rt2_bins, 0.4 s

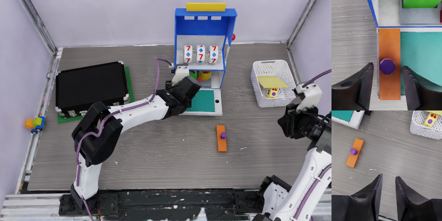R 197 -336 250, 79 22 -57, 27 -96 0, 19. L 380 -20 104, 77 -4 -63, -5 -100 1, 44. Camera -168 15 970, 49 1 -87, -1 -100 -2

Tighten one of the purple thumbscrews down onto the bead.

0 128 128 128 128 128 128 199 133 112 130 127 125 181 127
